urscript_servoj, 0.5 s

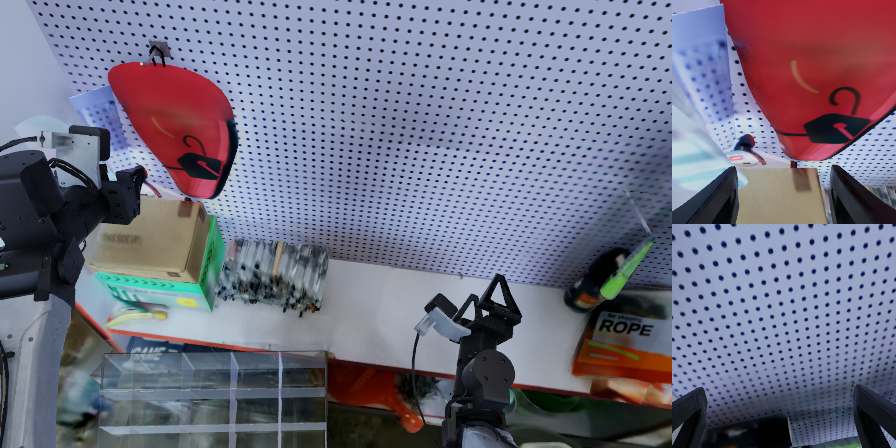R joints -8 79 18 65 11 -80, 372 -312 209, 95 -32 6, -11 -16 98, 91. L joints 12 91 99 -29 17 6, 480 282 395, 94 -10 -34, -11 -99 0, 54. Camera 17 -12 886, 60 -5 -80, -3 -100 4
servoj([-0.1319, 1.3843, 0.3164, 1.1265, 0.1943, -1.3970]) # right
rq_move(17) # right
servoj([0.2161, 1.5925, 1.7357, -0.5022, 0.3025, 0.1077]) # left
rq_move(114) # left

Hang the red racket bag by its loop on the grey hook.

halt
